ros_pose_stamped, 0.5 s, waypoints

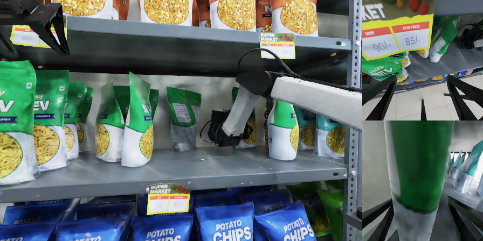R 589 -338 86, 47 -88 4, -88 -47 8, 98. L 199 277 277, 82 -16 -55, -19 -98 0, 97. Camera -150 64 156, 99 -16 -3, -16 -99 0
right_pose: {position: {x: 0.5894, y: -0.3383, z: 0.0856}, orientation: {x: 0.609, y: -0.331, z: 0.602, w: 0.397}}
right_gripper: {position: 0.0977}
left_pose: {position: {x: 0.1995, y: 0.2772, z: 0.2771}, orientation: {x: 0.876, y: -0.082, z: 0.473, w: 0.045}}
left_gripper: {position: 0.0972}

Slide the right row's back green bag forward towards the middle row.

right_pose: {position: {x: 0.5959, y: -0.3351, z: 0.1092}, orientation: {x: 0.596, y: -0.340, z: 0.620, w: 0.380}}
right_gripper: {position: 0.0982}
left_pose: {position: {x: 0.1996, y: 0.2771, z: 0.2770}, orientation: {x: 0.876, y: -0.082, z: 0.473, w: 0.045}}
left_gripper: {position: 0.0981}
